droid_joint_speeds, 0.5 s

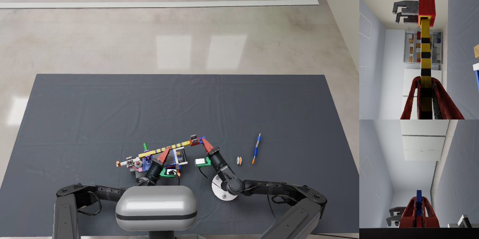R joints 3 123 -43 -132 -53 6, 453 -165 222, 87 49 -1, 0 -2 -100, 8. L joints 3 155 -46 131 73 11, 412 -4 225, 86 -50 0, -1 -3 -100, 12. Camera 65 -30 1208, 45 -3 -89, -3 -100 2

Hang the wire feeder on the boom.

[0.00, 0.02, 0.00, 0.01, -0.02, -0.02, 1.00, 0.00, 0.00, 0.00, 0.00, 0.00, 0.00, 1.00]
